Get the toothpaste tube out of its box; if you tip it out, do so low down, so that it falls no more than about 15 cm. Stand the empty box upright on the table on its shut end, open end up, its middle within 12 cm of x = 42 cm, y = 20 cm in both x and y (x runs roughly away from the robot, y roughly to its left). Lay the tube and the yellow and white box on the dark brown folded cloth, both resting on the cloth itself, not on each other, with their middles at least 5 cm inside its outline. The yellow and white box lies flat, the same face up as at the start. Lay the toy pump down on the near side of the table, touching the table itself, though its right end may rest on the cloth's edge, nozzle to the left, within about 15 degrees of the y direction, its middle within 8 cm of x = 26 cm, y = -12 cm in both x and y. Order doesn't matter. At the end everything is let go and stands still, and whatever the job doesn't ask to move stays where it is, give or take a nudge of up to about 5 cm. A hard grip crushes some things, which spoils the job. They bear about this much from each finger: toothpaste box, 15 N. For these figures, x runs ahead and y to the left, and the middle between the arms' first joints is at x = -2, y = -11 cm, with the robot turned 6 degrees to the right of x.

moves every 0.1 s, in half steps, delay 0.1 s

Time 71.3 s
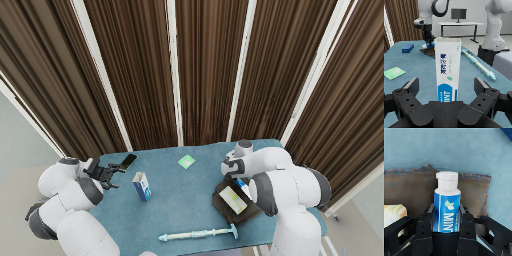C545 R563770410503600499580498560033e564631322 L399737396596524487486499401085e392657324

R487504493501502506490
R488500495501504506490
R488498495501504506490 L500504502
R488496495501502506490 L500504504
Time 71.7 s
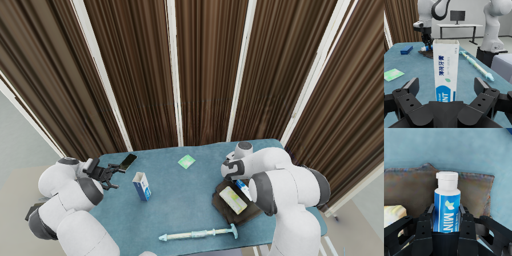C545 R563771410503600500580498560033e564632322 L399737395596523486485499401085e392658324

R488494495501502506490 L502504504
R488494495501502506490 L502502504
R488494495501502506490 L502500504
R488494495499502506528
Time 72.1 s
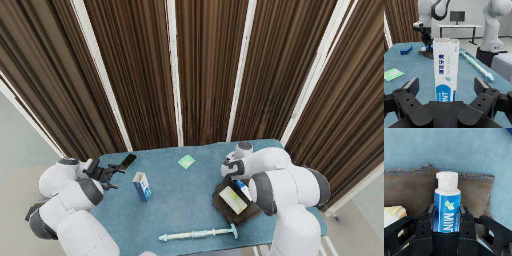C545 R563771410502600500580498560033e564632322 L399737395596522485485499401085e392659325

R491494493500500504528
R493494493500498502528
R499494494500498502518
R504492496500498500507
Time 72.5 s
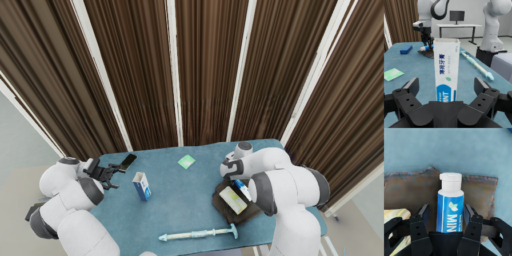C545 R561772409500600500581500559057e564632322 L399737395596523485485499401085e392659325

R508492499
R508492499
R506494499
R504496496
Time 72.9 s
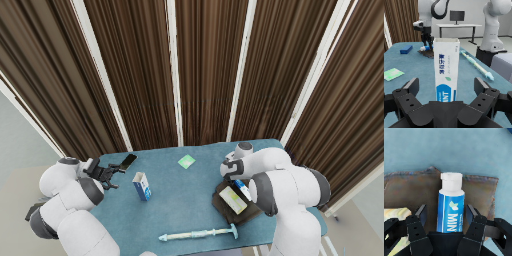C545 R561771409500600500580500559060e564631322 L399737395596523485485499401085e392659325

R504498498
R502500498
hold
R502482498
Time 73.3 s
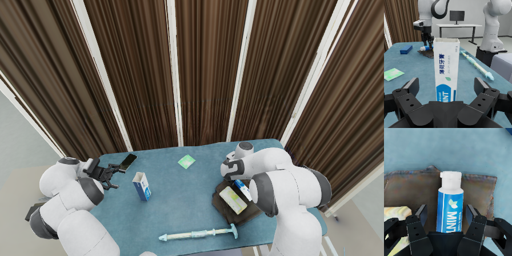C545 R561770409500600501580500559060e564631321 L399737395596523485485499401085e392659325

R502462500
R502432498
R502410500
R502426500
R502428500
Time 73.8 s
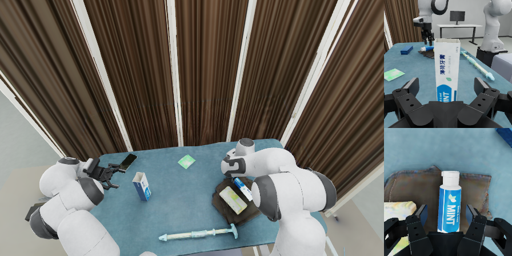C545 R561762409500600500580500559060e565628317 L399737396596522485485499401085e392659325

R502440498
R502456498
R502460498
R502464500
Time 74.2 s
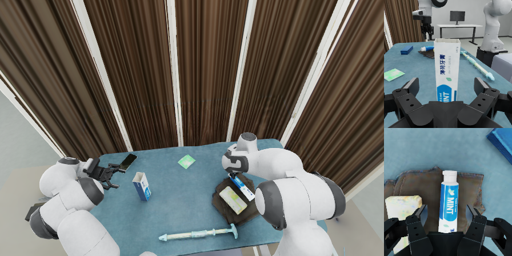C545 R561753409500600501580500559060e565624311 L399737396596522485485499401085e392659325

R502466500
R502468502
R502476504
R502478504
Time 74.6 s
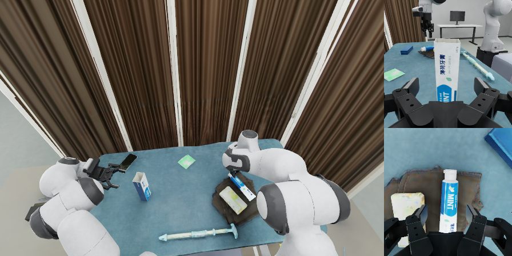C545 R561748408500600501580500559060e565623308 L399737396596522485485499401085e392659325

R501480506
R501480506
R501478506
R501480508
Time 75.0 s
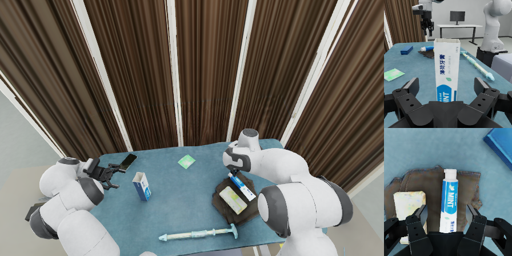C545 R561746408500600501580500559060e565622306 L399737395596522485485499401085e392659325

R501486508
R501490508
R501496508
R501496508
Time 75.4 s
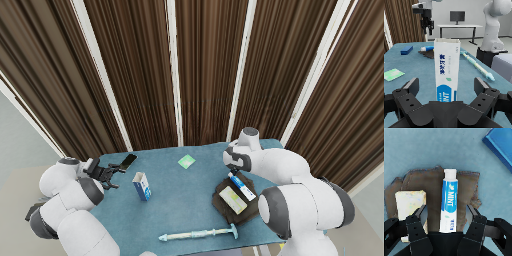C545 R561744408500600501580500559060e565622305 L399737395596522485485499401085e392659325

R501496508
R501498508
R501500508
R501502506
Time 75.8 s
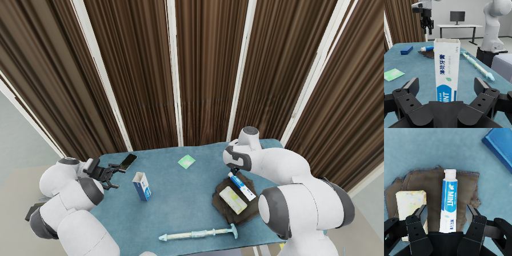C545 R561743408499600500580500559060e565622305 L399737395596522485485499401085e392659325

R502506504
R502506502
R502508502
R500506502
